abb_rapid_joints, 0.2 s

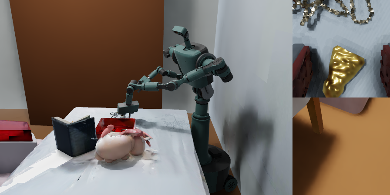R joints 93 -83 69 133 -20 -65 -159, 321 -416 86, 78 0 -63, 1 -100 2, 86. L joints -166 -121 120 -24 -26 69 53, 539 -6 14, 0 -39 -92, -100 -1 1, 31. Camera 1020 1740 837, -32 -88 -34, -94 34 0
T_ROB_R: MoveAbsJ [92.9,-82.8,68.5,133.5,-20.2,-65.0,-158.7], vmax, fine, tool0;
T_ROB_R: g_MoveTo 85.9;
T_ROB_L: MoveAbsJ [-165.7,-121.3,120.4,-24.3,-25.9,68.5,52.8], vmax, fine, tool0;
T_ROB_L: g_MoveTo 31.5;

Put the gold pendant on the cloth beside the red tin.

T_ROB_R: MoveAbsJ [93.1,-82.5,68.9,133.4,-19.7,-64.9,-158.7], vmax, fine, tool0;
T_ROB_L: MoveAbsJ [-165.3,-121.2,120.9,-24.7,-26.0,68.3,52.6], vmax, fine, tool0;
T_ROB_L: g_MoveTo 32.0;
